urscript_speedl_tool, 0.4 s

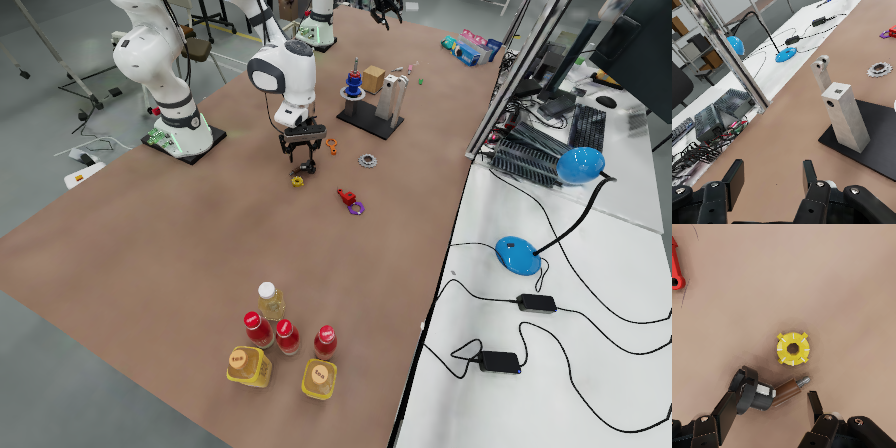R -82 678 739, -3 100 -1, -96 -3 -29, 65. L 275 476 1360, 42 48 -77, -88 42 -22, 54. Camera 767, 5 83 56, 100 -6 0

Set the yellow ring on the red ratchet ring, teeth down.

speedl(in_tool([0.038, 0.035, 0.031, 0.00, -0.01, -0.01]), a=5) # right
rq_move(71) # right
speedl(in_tool([0.000, 0.000, 0.000, 0.00, 0.00, 0.00]), a=5) # left
rq_move(105) # left
